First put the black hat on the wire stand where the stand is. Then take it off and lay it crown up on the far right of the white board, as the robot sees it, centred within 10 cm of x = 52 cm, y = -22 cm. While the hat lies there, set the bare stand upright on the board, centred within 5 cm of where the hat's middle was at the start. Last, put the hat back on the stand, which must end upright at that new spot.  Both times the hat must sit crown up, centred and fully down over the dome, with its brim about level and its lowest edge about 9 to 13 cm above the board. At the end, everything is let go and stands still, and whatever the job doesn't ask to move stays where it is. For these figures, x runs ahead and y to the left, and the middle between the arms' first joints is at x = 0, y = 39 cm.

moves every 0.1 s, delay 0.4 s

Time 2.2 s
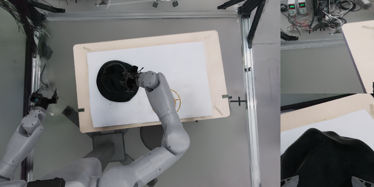C584 R474797304432571521528499596043e538721223 L370805289501559581600503496083e339749166

R485515502
R492508501499500500460
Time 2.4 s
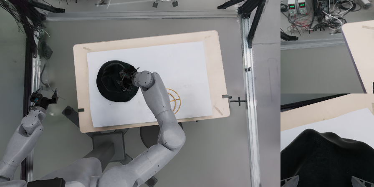C584 R468803306432571520528499596043e534724226 L370805289501559581600503496083e339749166

R497504499499500500460
R500501499500500500471
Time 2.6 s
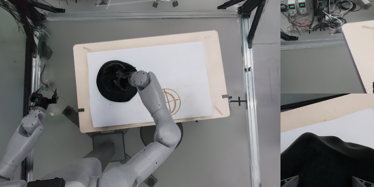C584 R464807306432570520528500596043e531727228 L370805289501559581600503496083e339749166

R500501500500500500486
R500501499500500500486
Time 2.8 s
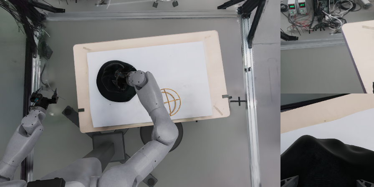C584 R462809307432570520528500596029e530728229 L370805289501559581600503496083e339749166

R500501499500500500487
hold
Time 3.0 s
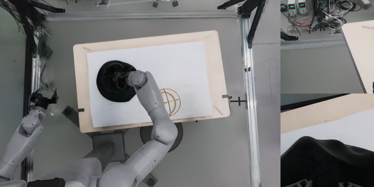C584 R462809307432571520528500596014e529728229 L370805289501559581600503496083e339749166

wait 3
R500489500
R500478500
R502456501500502500490
R504440502501504500490
R508429503503507501490
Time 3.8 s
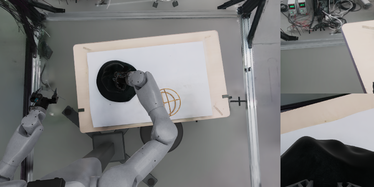C584 R462808306432571519528500596014e530728229 L370805289501559581600503496083e339749166

R510428501502509501490
R512428499502509500490
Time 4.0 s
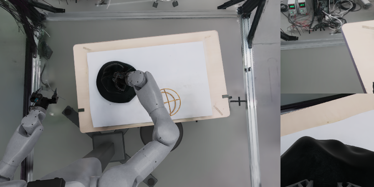C584 R462802305433572519529502596014e533724228 L370805289501559581600503496083e339749166

R511428499502509500490
R518430496502509500490
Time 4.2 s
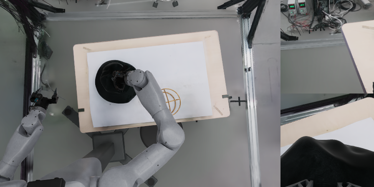C584 R462792305433571521532502595014e537721225 L370805289501559581600503496083e339749166

R524433493502510500490
R536443488502513499490
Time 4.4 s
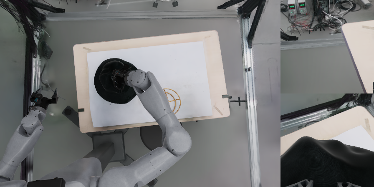C584 R465776304435571527540502592014e543714220 L370805289501559581600503496083e339749166

R543451483503515499490
R552465478502520499490
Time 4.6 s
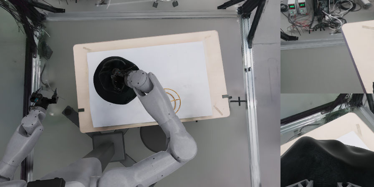C584 R467762303437571531545502589014e546709216 L370805289501559581600503496083e339749166

R556473476501523499490
R561485472501523498490
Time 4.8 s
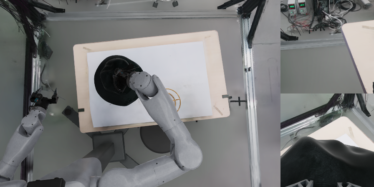C584 R473751301439571536553502585014e550703209 L370805289501559581600503496083e339749166

R563490470501522498490
R566495469500522498490
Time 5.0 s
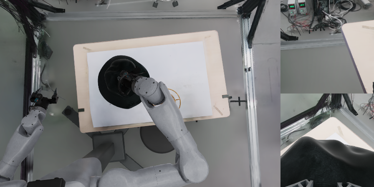C584 R482743297445570545564501577014e553696198 L370805289501559581600503496083e339749166

R566496470500521499490
R564498469500520499490
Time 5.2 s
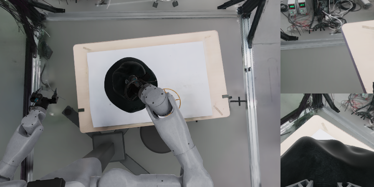C584 R494740292453570554576501565014e554689185 L370805289501559581600503496083e339749166

R562498470501520499490
R552497475501517499490
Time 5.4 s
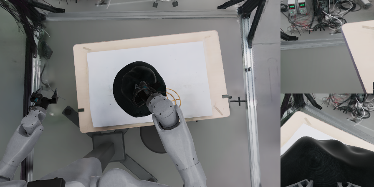C584 R503740287460570558583501556014e553684176 L370805289501559581600503496083e339749166

R544497479500515500490
R530497486501510500490
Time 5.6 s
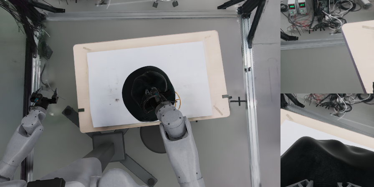C584 R519740280471571564591501541014e548678163 L370805289501559581600503496083e339749166

R522497490501507500490
R511497496501503500490
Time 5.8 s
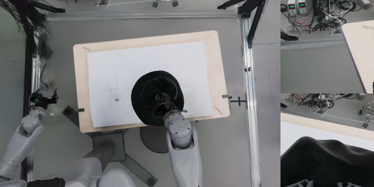C584 R530740274480571567596500529014e544675155 L370805289501559581600503496083e339749166

R504497499
R500498501
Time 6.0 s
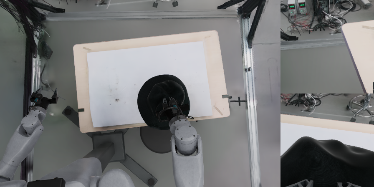C584 R536740271485571569598500522014e542674152 L370805289501559581600503496083e339749166

R501498501
R500498501
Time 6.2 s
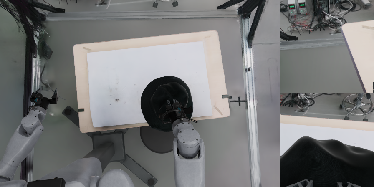C584 R539740270487571569598500519014e541674150 L370805289501559581600503496083e339749166

R500498501
R500498501
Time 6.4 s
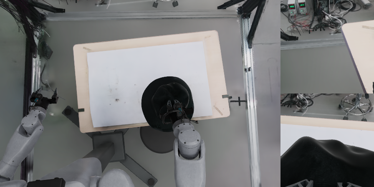C584 R539739270487571569598500519014e541674150 L370805289501559581600503496083e339749166

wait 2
R501510500
R501520500
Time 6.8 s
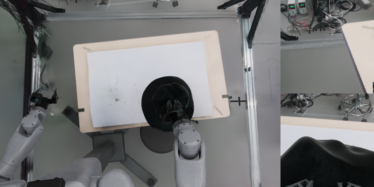C584 R539739270486570570598500519014e541674150 L370805289501559581600503496083e339749166

R500538500
R499550500
R497555498
R497553498
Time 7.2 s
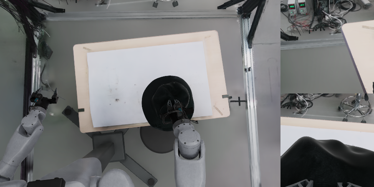C584 R539742270487570570598500519014e542674151 L370805289501559581600503496083e339749166

R498547499
R498543499
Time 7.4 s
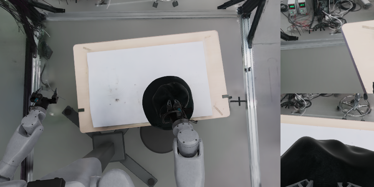C584 R540752270487569571598499519014e544676153 L370805289501559581600503496083e339749166

R498534499
R497527498
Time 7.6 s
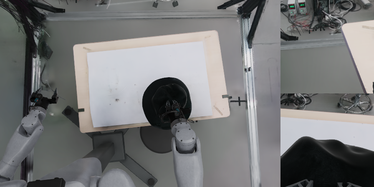C584 R540762270487569571598499519014e546677157 L370805289501559581600503496083e339749166

R498521499
R499519499
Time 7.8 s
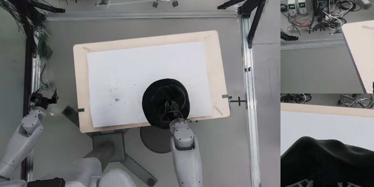C584 R540770271487570571598499519014e548679161 L370805289501559581600503496083e339749166

R499511499
R499505499
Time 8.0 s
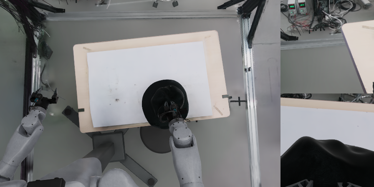C584 R539775270487570570598500519014e550681164 L370805289501559581600503496083e339749166

R500504498
R500503498
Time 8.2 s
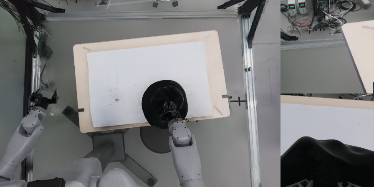C584 R539779270487570570598500519014e550682166 L370805289501559581600503496083e339749166

R500503498
R500503498
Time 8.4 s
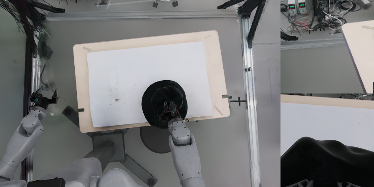C584 R539779271486570571598500519013e551682167 L370805289501559581600503496083e339749166

R500503498
R500502498
R500502498499501500521
R500502498499501500521
R499501499499500500515
R499498502
R499498502
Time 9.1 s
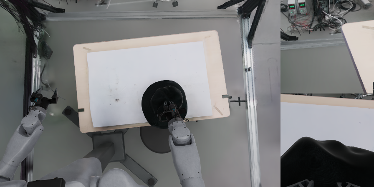C584 R539779271487570570598500519015e551682167 L370805289501559581600503496083e339749166

R499499501
hold
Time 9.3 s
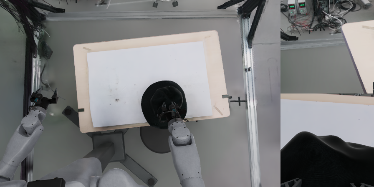C584 R540780270487571569598500518032e551682167 L370805289501559581600503496083e339749166

R501492494502500500500
R503484487504500501500
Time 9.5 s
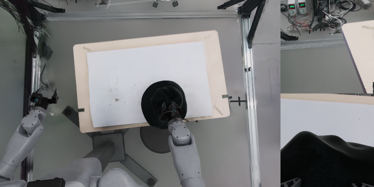C584 R540780270487571569598500519032e551682167 L370805289501559581600503496083e339749166

R506477476506501501508
R508473470507501501508
R508478474505501500507
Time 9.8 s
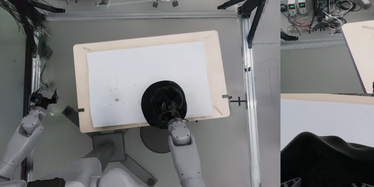C584 R539779269486570570598500519032e550681165 L370805289501559581600503496083e339749166

R508485481504501500500
R504493490
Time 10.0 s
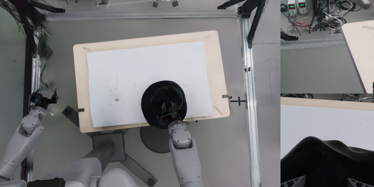C584 R539774266485566574598500519035e548679161 L370805289501559581600503496083e339749166

R503499495
hold
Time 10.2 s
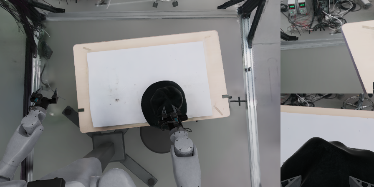C584 R541769261485563576598500519040e545676155 L370805289501559581600503496083e339749166

hold
hold
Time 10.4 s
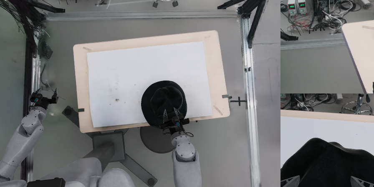C584 R541767259485561577598500519042e543674153 L370805289501559581600503496083e339749166

hold
R499509506499499500500
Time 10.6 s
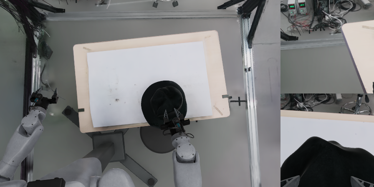C584 R541767258485561578598500519042e543674153 L370805289501559581600503496083e339749166

R497517514499498501500
R494523523
R493525528500498501500
R492520524
R494515519
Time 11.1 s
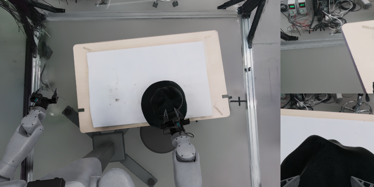C584 R541770260484562577598501520042e545676156 L370805289501559581600503496083e339749166

R497508510500499500460
R499503504500499500460
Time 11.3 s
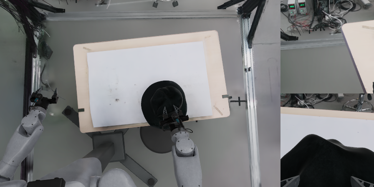C584 R540775266483562577598501521042e548680161 L370805289501559581600503496083e339749166

R501500501500500500472
R500500501500500500486
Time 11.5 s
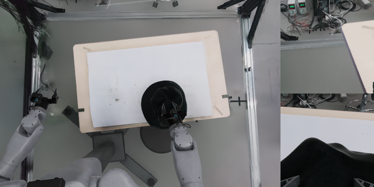C584 R539778269482562577598501522042e550682165 L370805289501559581600503496083e339749166

R500500501500500500486
R500500501500500500486
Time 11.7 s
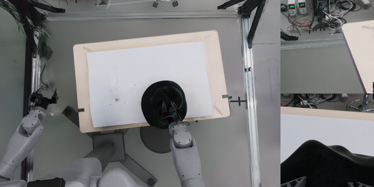C584 R539779270482562576597501522015e551683166 L370805289501559581600503496083e339749166

hold
hold
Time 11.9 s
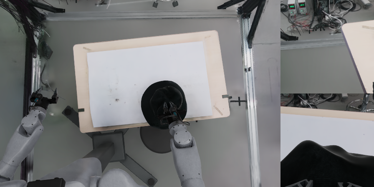C584 R539779270482562576597501522014e551683166 L370805289501559581600503496083e339749166

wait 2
R501489500
R501478500
R501460500
R501449500
R503438503
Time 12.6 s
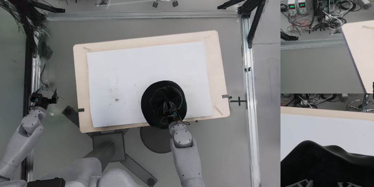C584 R539778270481563576597502523014e550683165 L370805289501559581600503496083e339749166

R504433504
R512439521502504499490
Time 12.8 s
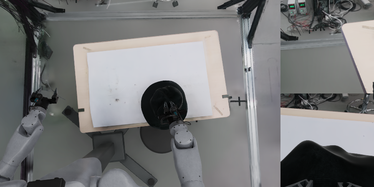C584 R538772270481563575597502523014e549681162 L370805289501559581600503496083e339749166

R521449536502506498490
R525468550502508498490
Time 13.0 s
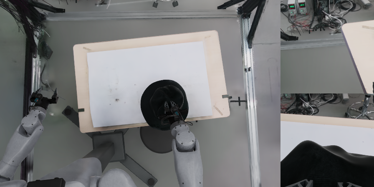C584 R538760270481563575597503522014e546677157 L370805289501559581600503496083e339749166

R528483558502510499490
R526495561501509500490
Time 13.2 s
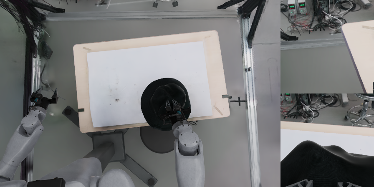C584 R540748273483563576598503520014e544676155 L370805289501559581600503496083e339749166

R525498562501509500490
R524501562501509501490
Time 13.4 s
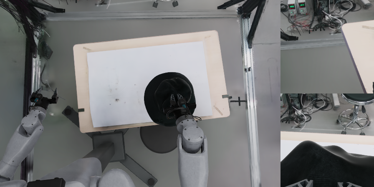C584 R547740283489562577599501513014e547678159 L370805289501559581600503496083e339749166

R524502562501509501490
R523515559501510500490
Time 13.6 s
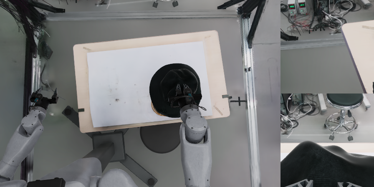C584 R553739294496562578600500506014e551682168 L370805289501559581600503496083e339749166

R521527555501510500490
R511547538500505501490
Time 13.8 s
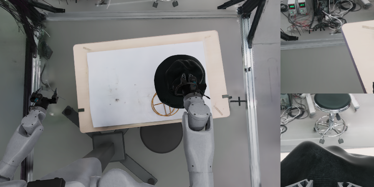C584 R559739307502562579600500498014e553687179 L370805289501559581600503496083e339749166

R505559524
R502571508
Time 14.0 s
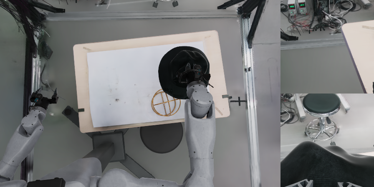C584 R565741318508561579599500490014e554692190 L370805289501559581600503496083e339749166

R500572501
R498572498
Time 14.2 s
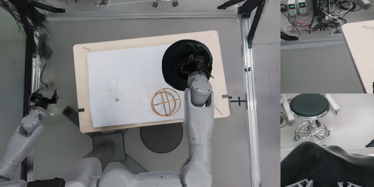C584 R568748327512560579599500485014e553697199 L370805289501559581600503496083e339749166

R498572497
R498569497
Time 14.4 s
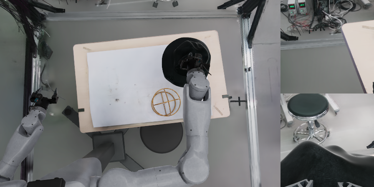C584 R569758330511560579599501485014e552701203 L370805289501559581600503496083e339749166

R498566497
R497553498
